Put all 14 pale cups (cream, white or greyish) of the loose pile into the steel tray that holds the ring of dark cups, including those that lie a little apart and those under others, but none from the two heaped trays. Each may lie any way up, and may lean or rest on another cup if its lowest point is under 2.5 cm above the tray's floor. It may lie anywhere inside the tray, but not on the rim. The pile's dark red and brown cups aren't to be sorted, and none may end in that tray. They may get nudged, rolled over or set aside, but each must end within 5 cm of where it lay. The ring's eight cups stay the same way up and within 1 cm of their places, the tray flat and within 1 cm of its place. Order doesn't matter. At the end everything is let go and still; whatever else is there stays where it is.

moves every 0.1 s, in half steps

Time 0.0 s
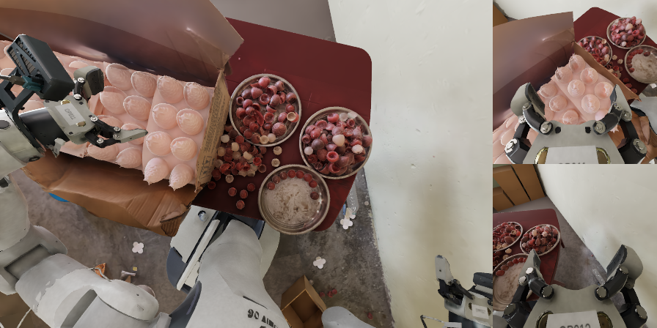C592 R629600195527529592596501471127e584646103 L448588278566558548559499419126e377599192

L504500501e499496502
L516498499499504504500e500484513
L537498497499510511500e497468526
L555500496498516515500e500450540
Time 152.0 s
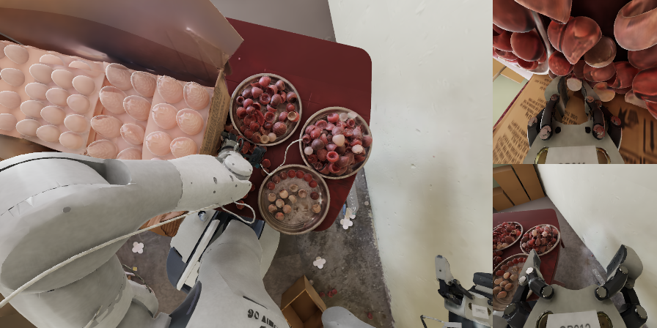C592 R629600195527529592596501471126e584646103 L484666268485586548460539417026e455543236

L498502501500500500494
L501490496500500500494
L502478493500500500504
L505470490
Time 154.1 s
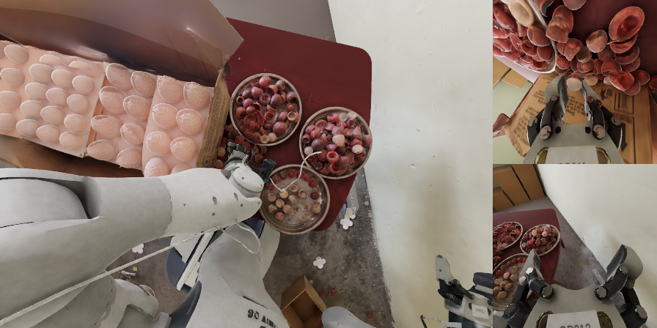C592 R629600195527529592596501471126e584646103 L492656256488590542458534416026e453535231

L520498477493504498500
L522498475493504498500
L522498475493504498500
L520498477496504499500
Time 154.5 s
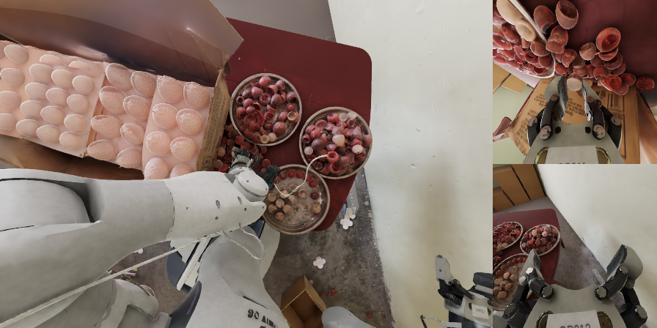C592 R629600195527529592596501471126e584646103 L495655252490592539457531415026e453535231

L520498477496504499500
L520498475493504498500
L520498475493504498500
L520498477493502498500
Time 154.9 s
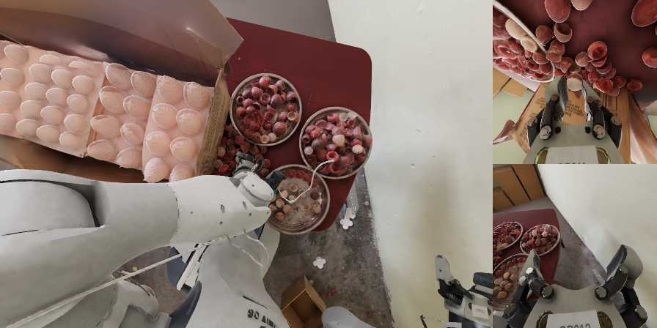C592 R629600195527529592596501471126e584646103 L498655248491593535455528415026e454535231

L520500477494504500500
L520500477496504499500
L522498475493504498500
L520498477493504498500
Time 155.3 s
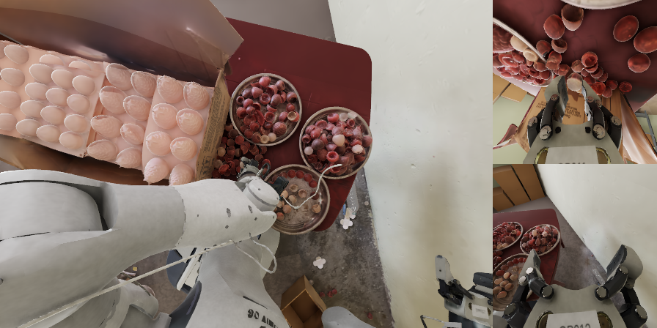C592 R629600195527529592596501471126e584646103 L502655243493595531453524415026e456536231

L520498477495504497500
L520500475495502497500
L522500475493504498500
L520498477494504500500
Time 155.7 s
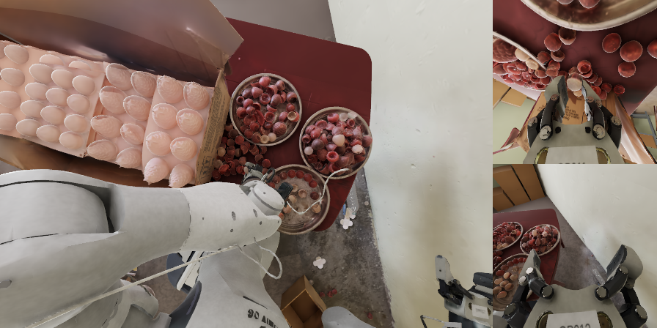C592 R629600195527529592596501471126e584646103 L506655238495596527451521415026e457536231

L520498477494504500500
L520498477493504498500
L520500475493504498500
L520500477
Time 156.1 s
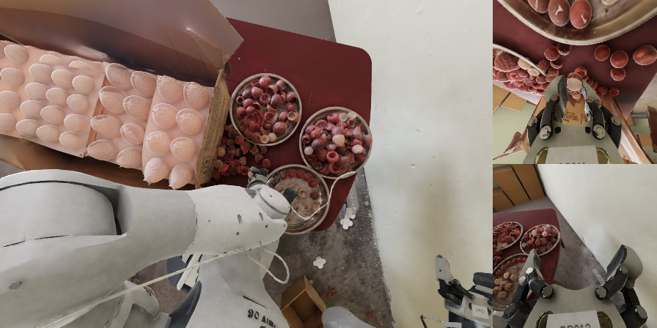C592 R629600195527529592596501471126e584646103 L509655234496597523450517415026e459537230

L520500477496502499500
L520498477493504498500
L522498475493504498500
L520498477493504498500
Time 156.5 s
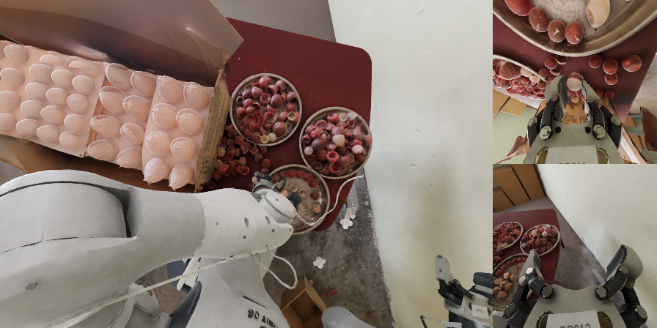C592 R629600195527529592596501471126e584646103 L512655230497598519448515416026e461537230

L520500477495504497500
L520500475495502497500
L521500473493504498500
L520498477493504498500
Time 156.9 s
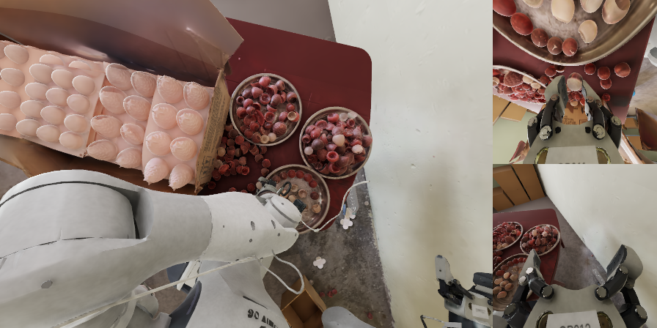C592 R629600195527529592596501471126e584646103 L516655225498599515446512416026e462538230

L520498477494504500500
L520500477494504500500
L522500475493504498500
L518500478495502497500
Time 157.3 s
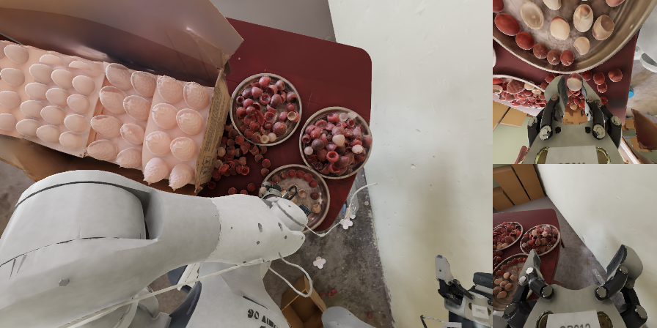C592 R629600195527529592596501471126e584646103 L520655220499599510444508417026e465539230

L520500475495502497500
L520500475493504498500
L522500475493504498500
L520500477494502500500
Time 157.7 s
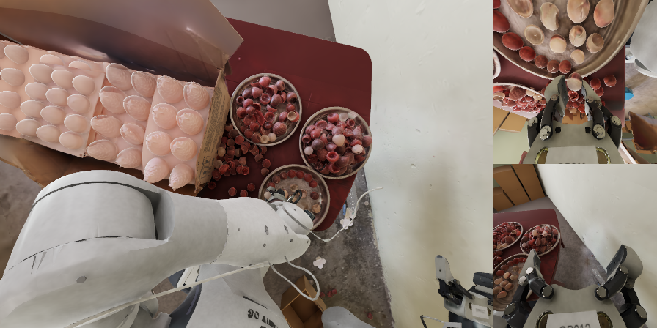C592 R629600195527529592596501471126e584646103 L523655216500600506443505418026e467540230

L520500475494504500500
L520500477493504498500
L520500475493504498500
L518500476495504497500e517500493
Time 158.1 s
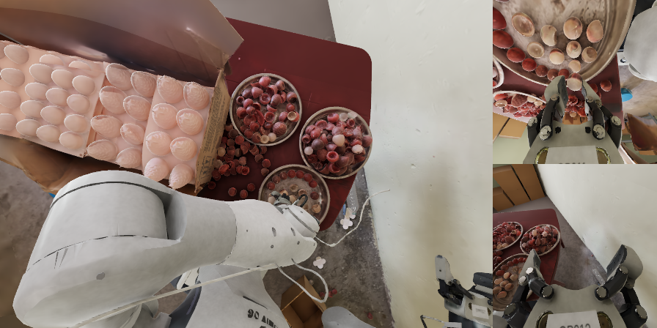C592 R629600195527529592596501471126e584646103 L527655211501600502441502419026e469541230

L520500475495504497500
L520500477494504500500
L522500477494502500500
L520500477493502498500
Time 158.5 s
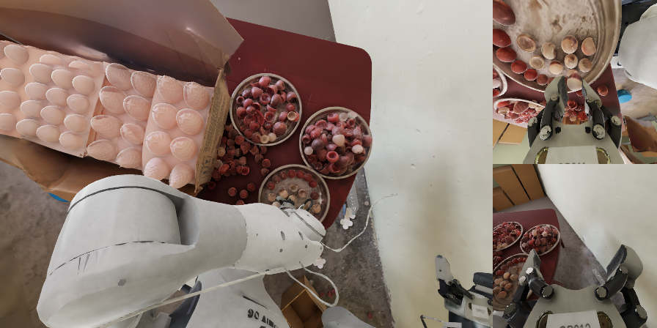C592 R629600195527529592596501471126e584646103 L531656207502600498439499421026e473542229

L518500476493504498500
L520502475493504498500
L521502473493504498500
L518502476496502499500
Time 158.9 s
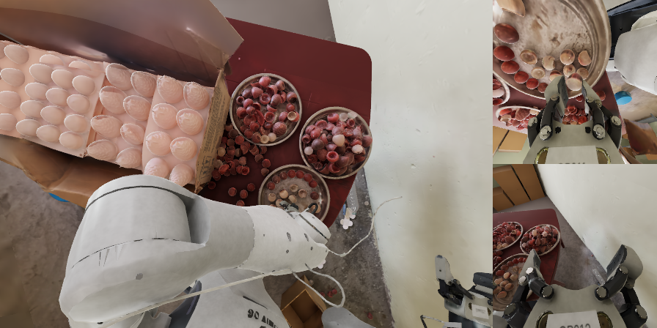C592 R629600195527529592596501471126e584646103 L534656203503600494438497422026e475544228

L518504476496504499500
L520504475493504498500
L522504475493504498500
L518504478493502498500
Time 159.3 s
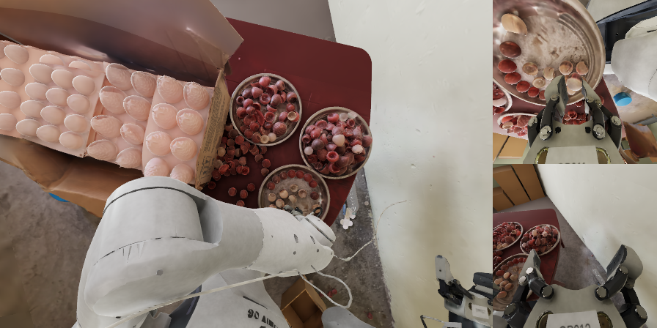C592 R629600195527529592596501471126e584646103 L538657198504599489436494424026e478546228

L518506476493502498500
L518508476493504498500
L519510473494504500500
L516510478494504500500e521504487
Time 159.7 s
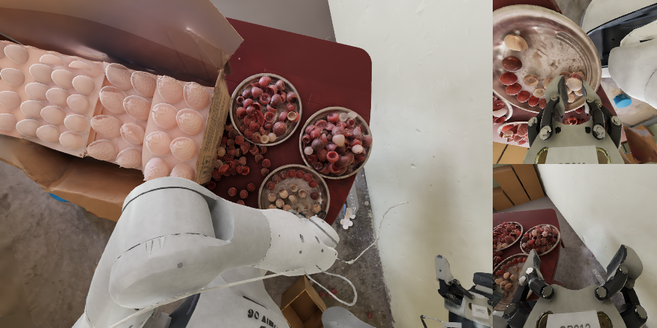C592 R629600195527529592596501471126e584646103 L541659193504599485434491425026e481549227

L515514481e523502485
L512520490
L511522488
L511522486
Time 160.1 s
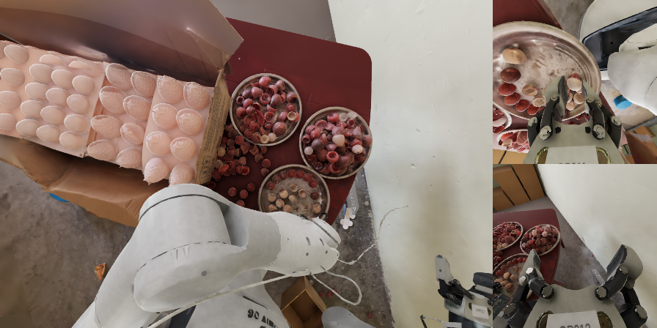C592 R629600195527529592596501471126e584646103 L543662190504599483433490426026e485550225

L508522491
L503520497e516498485
L500516500e514492483
L499506504502500499514
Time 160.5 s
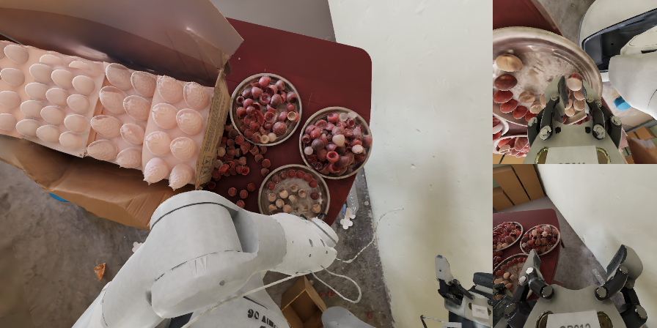C592 R629600195527529592596501471126e584646103 L544666189504599483433490426027e488551223

L501500504502500499507
hold
hold
hold
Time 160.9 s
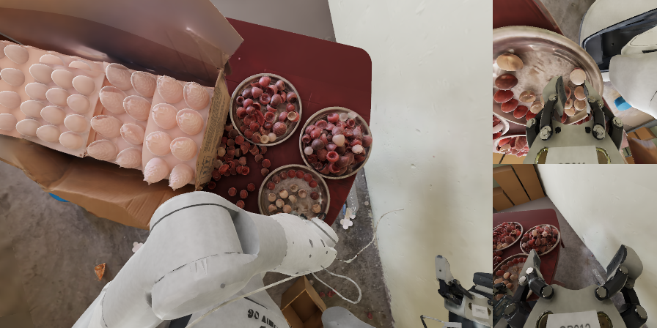C592 R629600195527529592596501471126e584646103 L544666189504599484433491426034e488551222

hold
hold
L500488500
L498476501
L501468502
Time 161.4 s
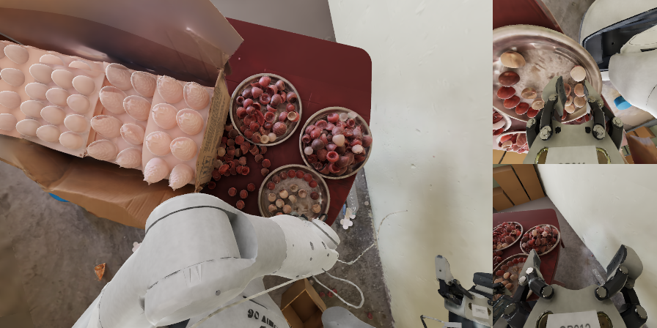C592 R629600195527529592596501471126e584646103 L544663190504599484433491426033e487549222

L501468502
L501468502
L500470500
L502482499
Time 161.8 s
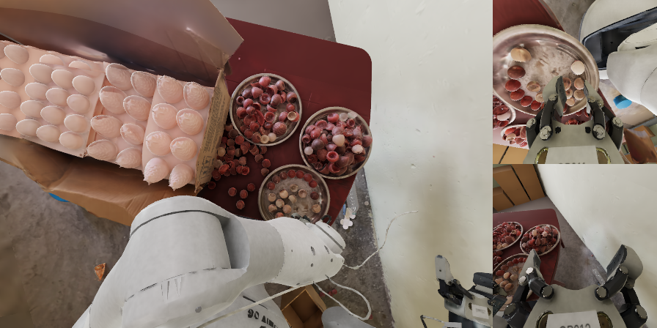C592 R629600195527529592596501471126e584646103 L544658190504599484433491426033e485546222

L501494498
hold
hold
L484500536503500503500e486496510
L432506629516502512500e450488530
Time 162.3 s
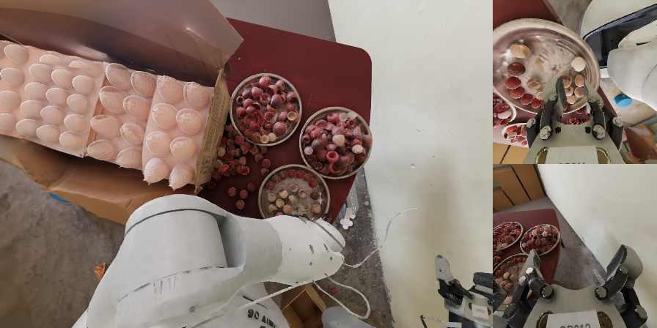C592 R629600195527529592596501471126e584646103 L541658196502599487432492427033e482545224

L357508733529500527500e409480551
L282504775533496540500e375478557
L351500664518496526500e418488533
L336498629513496528500e418492525
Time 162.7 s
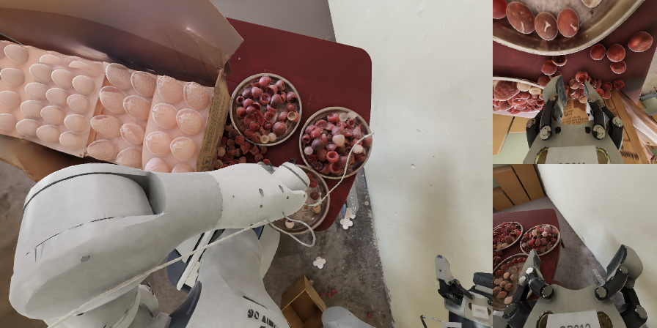C592 R629600195527529592596501471126e584646103 L512658235483599503435492425033e465542232

L301494631510500534500e405494525
L324496608509494529500e416498519
L425498535502496512500e464500507
L482500503
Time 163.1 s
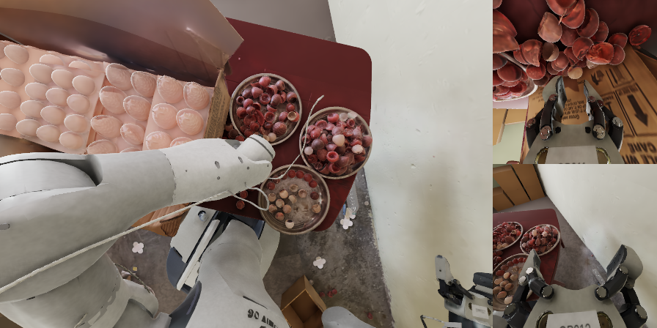C592 R629600195527529592596501471126e584646103 L483657254466594509437485424033e452541235

hold
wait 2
L498506501
L496512501
L494516502
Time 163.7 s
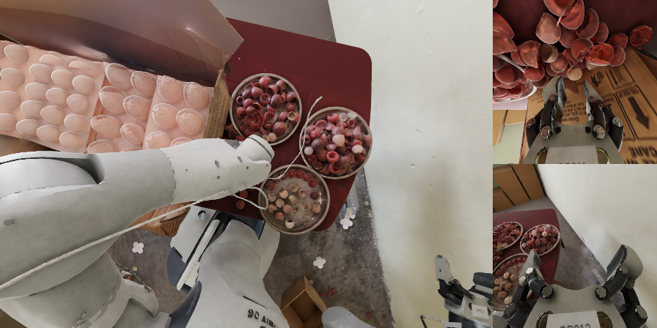C592 R629600195527529592596501471126e584646103 L482659254466594509437484424033e451542236

L494516502
L494514502
L497512503
L497512503
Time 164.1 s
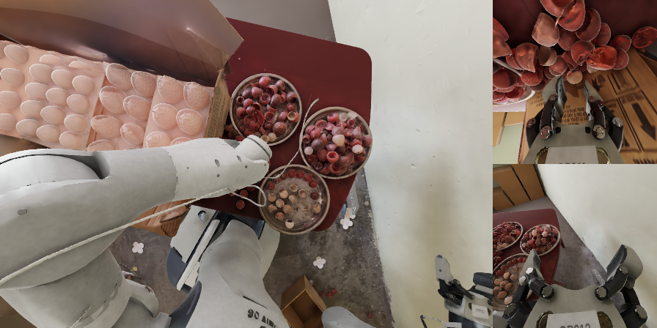C592 R629600195527529592596501471126e584646103 L481661254466594509437484424033e452544236

L497512503
L496510501
L497510503
L495510504
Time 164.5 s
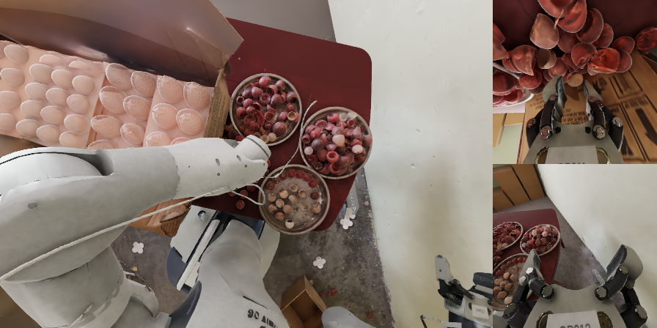C592 R629600195527529592596501471126e584646103 L481663254466594509437484424033e452545237

L495512504
L496512501
L496510501
L497510503
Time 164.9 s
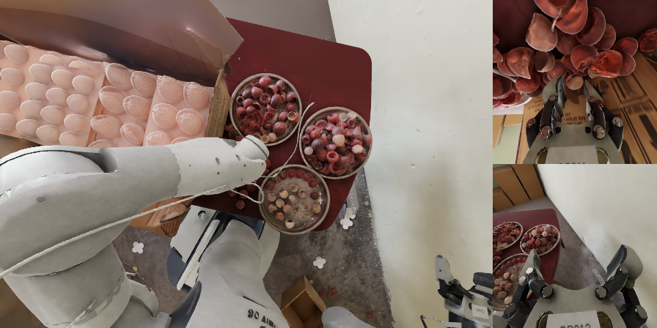C592 R629600195527529592596501471126e584646103 L480665254466594509437484424033e452546238

L497510503
L496508501
L496508499e508500498
L496508499e508498498
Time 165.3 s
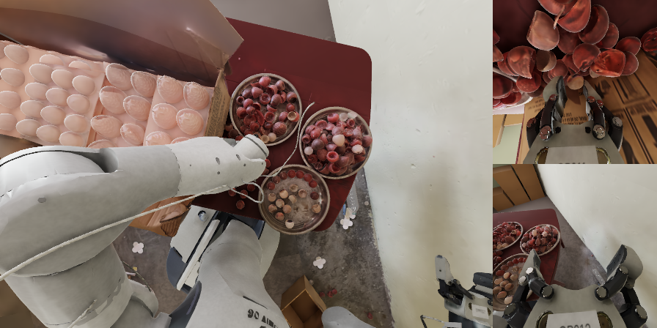C592 R629600195527529592596501471126e584646103 L480665255467594509436485424031e452546237

L496508499
L495508497
L495508497
L495508497
L495508497
L495508497
L495508497
L495508497
L495508497
L495508497
L497506497
L497504497
L497504497500500500494
L497504497500500500494
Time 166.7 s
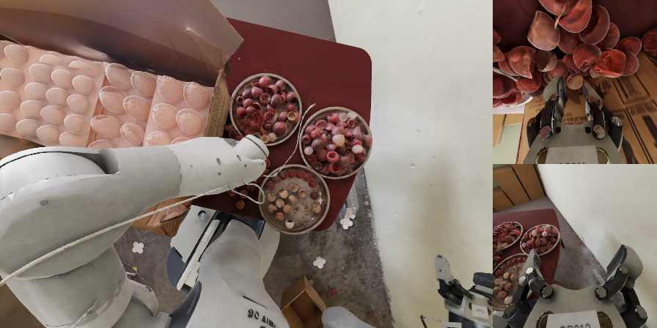C592 R629600195527529592596501471126e584646103 L480665255467594509437485424030e453545237

L497504497498500501488
L498504499498500501488
L496504499498500501488
L496502499501500502494
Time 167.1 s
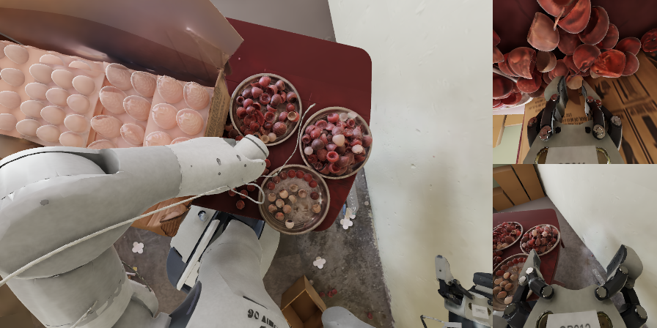C592 R629600195527529592596501471126e584646103 L480665255467594509436485424026e452545237

L496502499501500502494
L499492498500500500494
L503480497500500500504
L507470496
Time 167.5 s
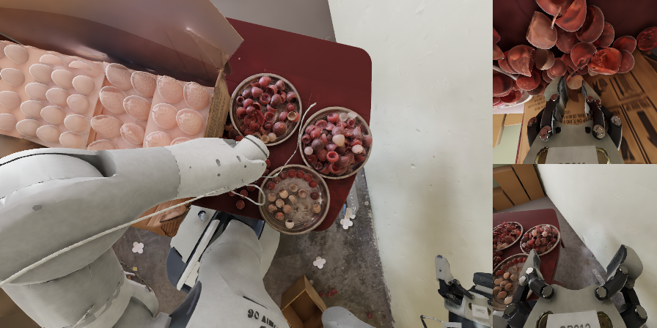C592 R629600195527529592596501471126e584646103 L480663254466594509437484424027e452544236

L510468499
L512470498
L512470498
L510476497
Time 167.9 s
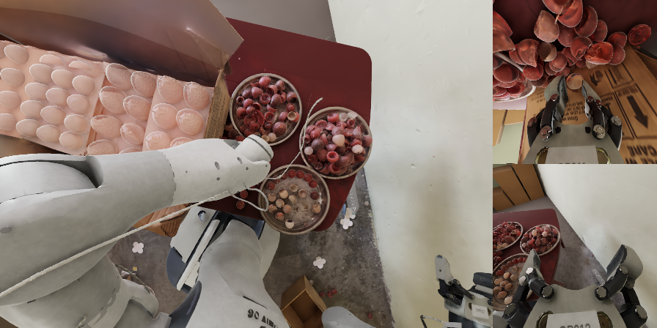C592 R629600195527529592596501471126e584646103 L482657254466594509437484424027e452541235

L506486500
L504496499
hold
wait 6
L511496495499498498500
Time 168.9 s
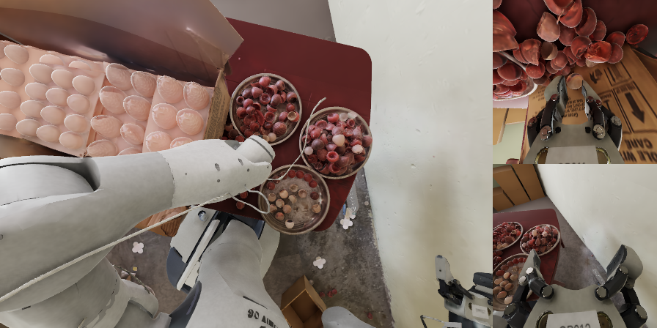C592 R629600195527529592596501471126e584646103 L482656254466594509436484424027e452540234

L519494488499498496500
L526492488498498494500
L524492489
L524494489501498496500
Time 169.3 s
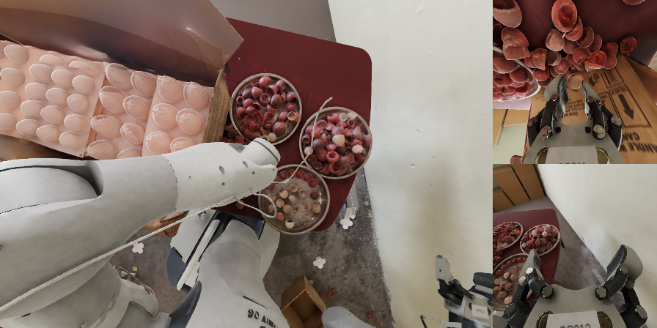C592 R629600195527529592596501471126e584646103 L487655250469595507437485423027e454539233

L526494488500498494500
L525496486
L523496487501500496500
L526496488500500494500
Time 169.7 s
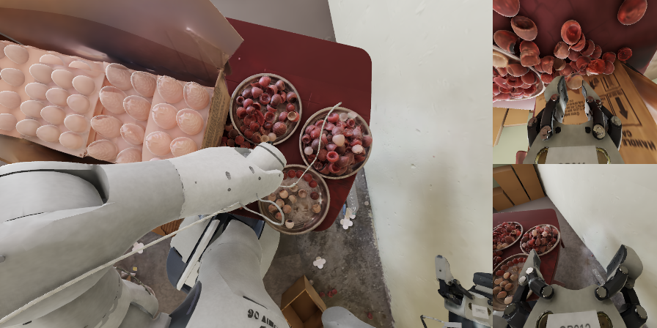C592 R629600195527529592596501471126e584646103 L492654248472596507437487423027e455538232

L524496484498498494500
L526498484498498494500
L523498487
L523498487499498496500
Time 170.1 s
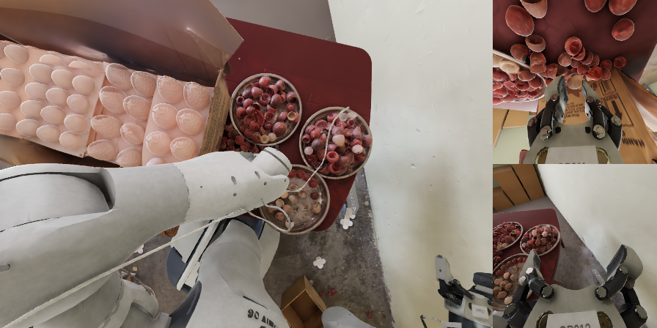C592 R629600195527529592596501471126e584646103 L497654244475597505438488422026e457538232

L526498488500498494500
L528498487500498494500
L523498485498498494500
L523498485
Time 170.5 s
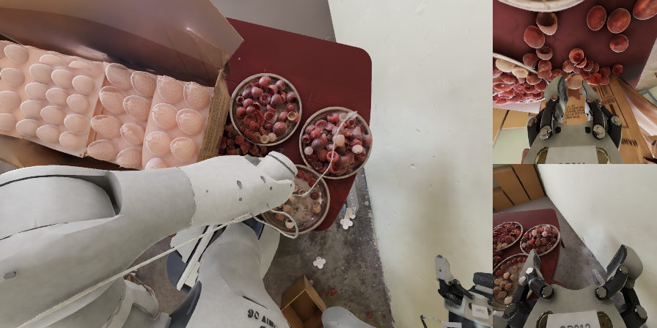C592 R629600195527529592596501471126e584646103 L501653241479598504439490422026e458538231

L524500484498498494500
L527500486500498494500
L523500487
L524500484499500496500
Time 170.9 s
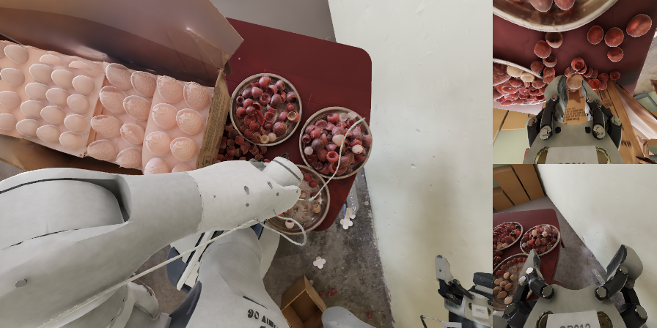C592 R629600195527529592596501471126e584646103 L506653238482598504439492421026e460538231

L525500486498498494500
L527500486498498494500
L523500487498498494500
L524502484
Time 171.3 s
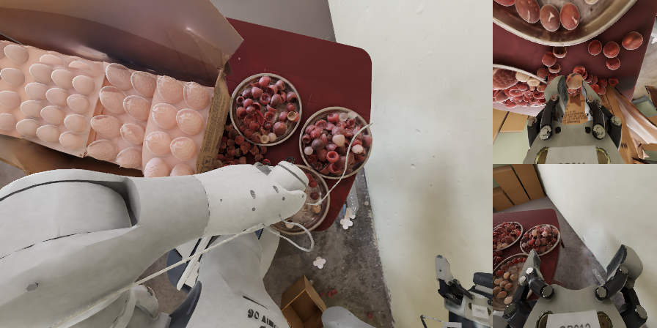C592 R629600195527529592596501471126e584646103 L510653236485599503440493420026e462538230

L524502484498498494500
L526502484498498494500
L523500487
L525500486499500496500
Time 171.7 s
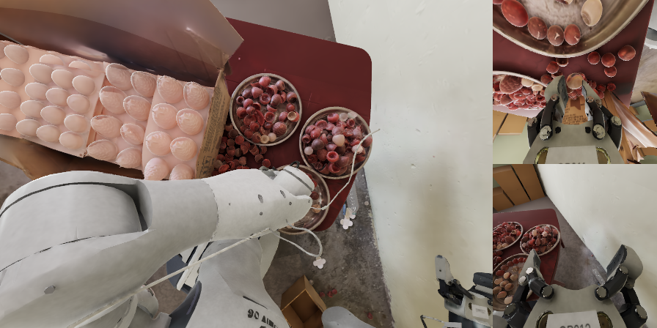C592 R629600195527529592596501471126e584646103 L516653232488599502441494420026e464538230

L525500486500498494500
L526502484500498494500
L523502485498498494500
L523502485
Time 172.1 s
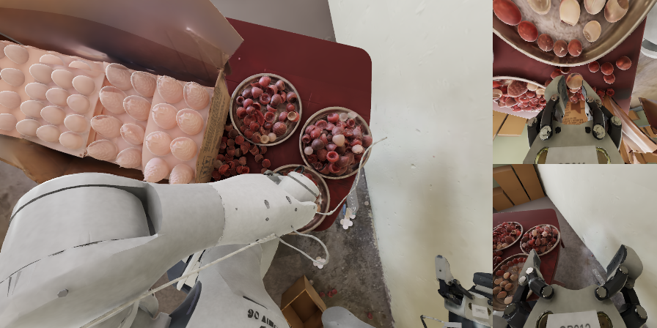C592 R629600195527529592596501471126e584646103 L520653229492600501442496419026e466539229

L525502486498498494500
L526502484498498494500
L523502485
L525502486499500496500
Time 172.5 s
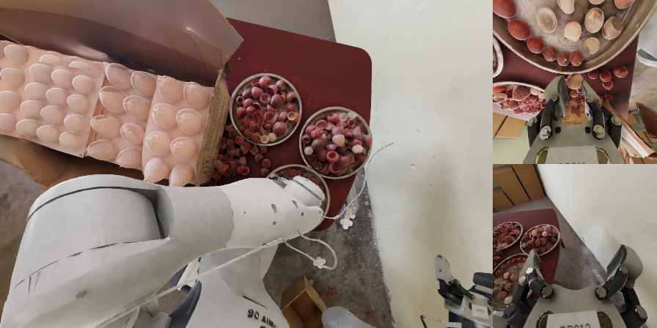C592 R629600195527529592596501471126e584646103 L525653226495600500442497418026e468539229

L525502486500498494500
L526502484500498494500
L522502483498498494500
L524504484498498494500
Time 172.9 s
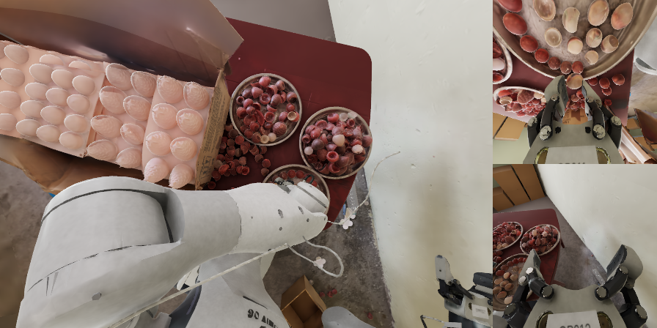C592 R629600195527529592596501471126e584646103 L530654223499600500443499418026e470540228

L525502486498498494500
L526502484
L525502486499498496500
L525504486498498494500
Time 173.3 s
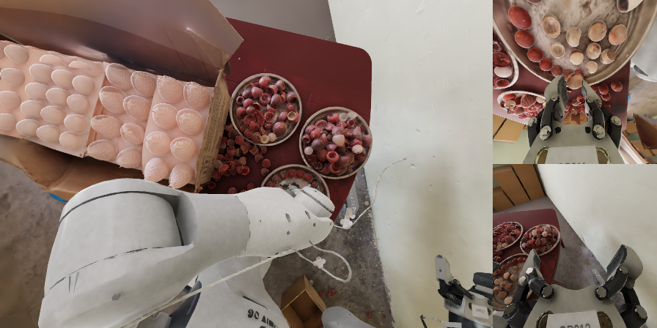C592 R629600195527529592596501471126e584646103 L534654220502600499444500417026e473541228

L524504484498498494500
L526504484498498494500
L525504486
L523504487498498494500
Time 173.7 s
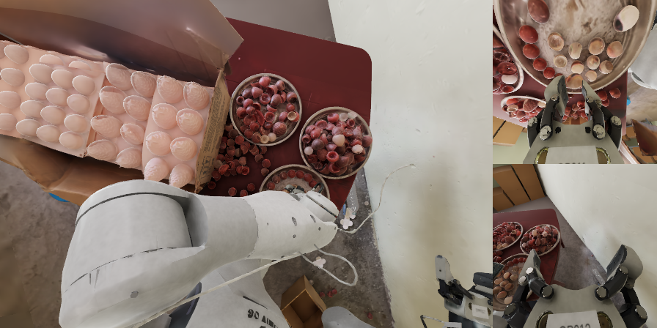C592 R629600195527529592596501471126e584646103 L539655216506600498445501416026e475543227

L524504484498498494500
L524504484498498494500
L524504484
L525506486499498496500
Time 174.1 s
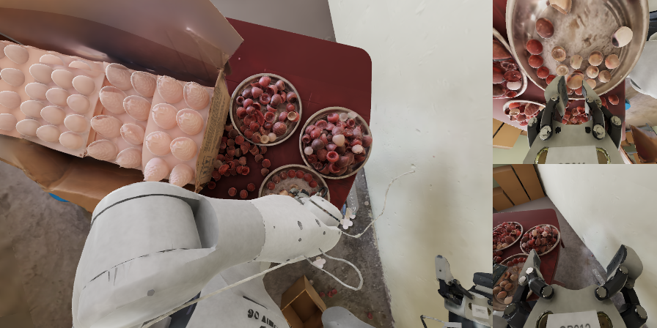C592 R629600195527529592596501471126e584646103 L544656213509600497446503416026e478544226

L525508486498498494500
L524508484498498494500
L523506485500498494500
L524508484498498494500
